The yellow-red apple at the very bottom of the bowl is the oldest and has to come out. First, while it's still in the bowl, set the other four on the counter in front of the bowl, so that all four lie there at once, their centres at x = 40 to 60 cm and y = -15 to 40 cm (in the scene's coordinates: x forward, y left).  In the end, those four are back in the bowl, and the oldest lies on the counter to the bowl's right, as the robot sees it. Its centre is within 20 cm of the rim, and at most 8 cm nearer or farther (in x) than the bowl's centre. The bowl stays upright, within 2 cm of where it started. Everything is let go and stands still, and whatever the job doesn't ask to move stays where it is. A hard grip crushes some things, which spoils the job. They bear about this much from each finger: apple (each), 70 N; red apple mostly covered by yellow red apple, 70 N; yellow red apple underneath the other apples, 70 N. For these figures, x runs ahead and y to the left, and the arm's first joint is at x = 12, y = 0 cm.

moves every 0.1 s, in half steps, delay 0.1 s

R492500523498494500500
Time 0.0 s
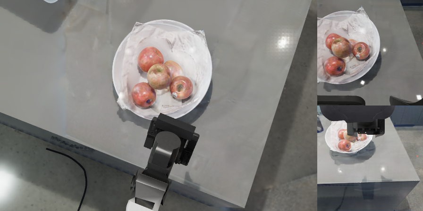C576 R513773302528566570593501463074

R486498546496488498500
R481502570492482497500
R474514583485476495500
R473522577481476494500
R475526573479474492500
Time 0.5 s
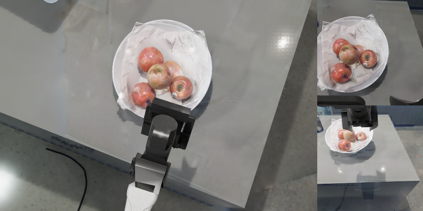C576 R509771316522566572596498472074

R472530569475474490500
R474532563475474490500
R474542563473474491500
R477550556473476493500
R481550550475478492500
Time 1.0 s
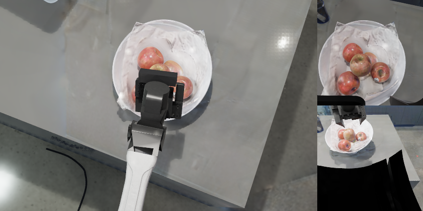C576 R504772333515571569599492488074

R485546532477484494500
R486546521480486496500
R490542517484490498500
R492544517484490498500
R491544515486492497500
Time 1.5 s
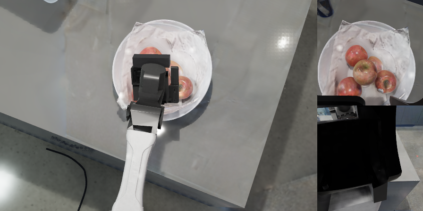C576 R502776340512574566599488495074

R491542511486492497500
R491540509488494499500
R495538509488496499500
R495540509490496499500
R497542510490496499500
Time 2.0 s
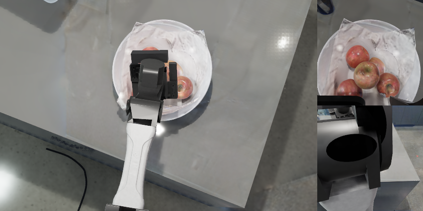C576 R502779343511575565599488497074

R495538507490496499500
R495534507492496499500
R497530506492496499500
R496528504494496501500
R496526504494496501500
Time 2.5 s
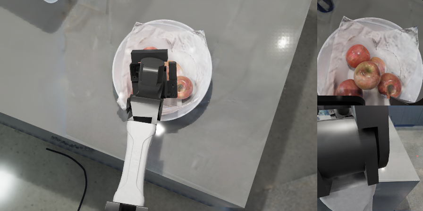C576 R502780343511576564599488498074

R496526504494496499500
R498526502492498499500
R496520500494498501500
R498510500
hold
R500496496
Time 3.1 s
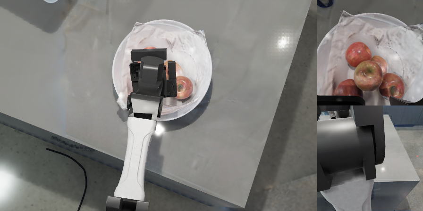C576 R501784344510578562599487499074

R500496496
R500496496
R500496498
R500496498
R500496498
R500496498
R500496498
hold
R501518514
R502534526
R503538528
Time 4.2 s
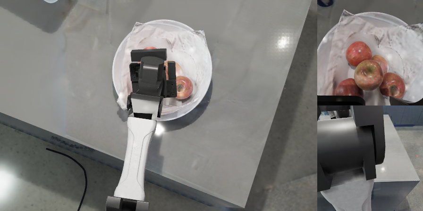C576 R501784344510578562599487499074

R503548534
R503550534
R501548532
R500538526
R500532524
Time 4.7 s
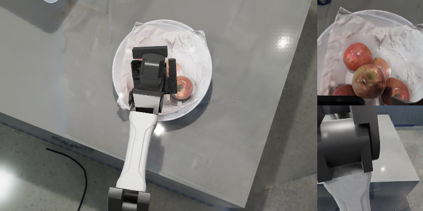C576 R502790348510578561599488500074

R500528522
R500530522
R500532522
R500528520
R500526520
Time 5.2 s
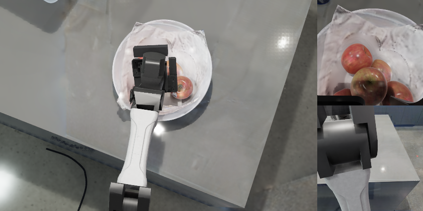C576 R502794350510578561599488500074

R500524522
R500520520
R500516518
R499512514
R499510514
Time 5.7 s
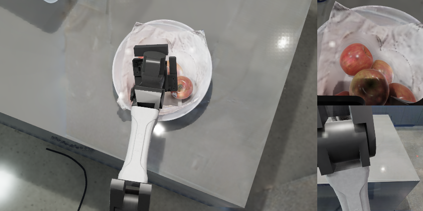C576 R502795351510579561599488500074

R499510514
R499510512
R499510510
R499508506
R500506504
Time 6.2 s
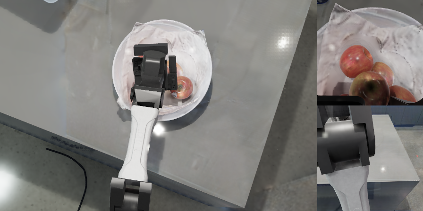C576 R502796353510578562599488500074

hold
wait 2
R500502500500500500481
R500502500500500500481
R502502500500500500483
R502502500500500500484
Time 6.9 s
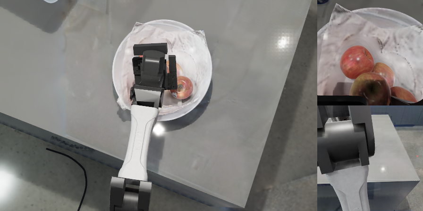C576 R502796353510578562599488500071

R502502500500500500484
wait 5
R502470498
R502440496502502500490
R506398483504504502490
R509358471508508501490
R517340442510512503490
R530344417511516505490
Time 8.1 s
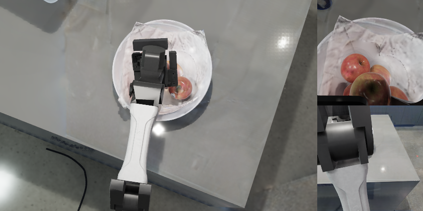C576 R502786353510577563599488499071

R526390417504514504490
R527406407504516504490
R523412407508516503490
R527414399510518503490
R520424416510514501490
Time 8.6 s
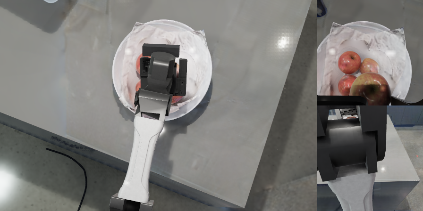C576 R508774340514578561599491489071

R524438417514516501490
R526454415514518501490
R529466403514520501490
R526456431518516500490
R527458441524518498490
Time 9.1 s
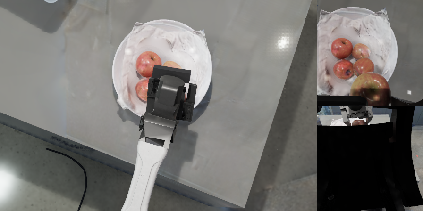C576 R514774323518579558597493479071

R527468445526518498490
R528486431524520498490
R523478448522516498490
R522486460522516496490
R521496468524516496490
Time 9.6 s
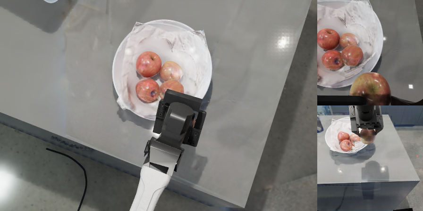C576 R518779311524577559595495468071

R522514460522516496490
R519502466518514496490
R518504478516512498490
R517508490514512499490
R517526484512512501490
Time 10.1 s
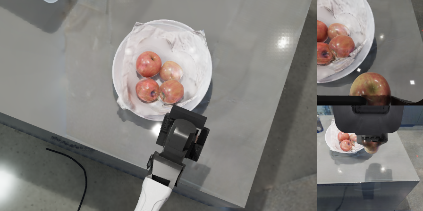C576 R521790304527577558592497461071

R515514485510510499490
R511520487502510504490
R510522495498508504490
R512534499495508507490
R510552495487508511490
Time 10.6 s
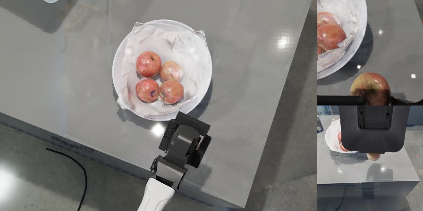C576 R522800301527581553590499456071

R505554489483508512490
R503534492489506509490
R501520494491504507490
R501512494492504505490
R503510494492502505490
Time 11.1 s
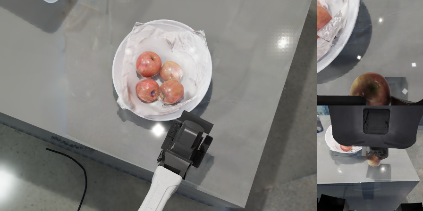C576 R523812300522588542589500454071

R504500496496502504490
R504494496496502502490
R504492498498502502490
R504494500496502502490
R504488500
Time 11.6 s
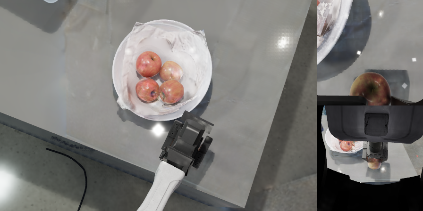C576 R523816299520590539589500454071

R504494500496502502490
R502500498496502504490
hold
hold
R502500496
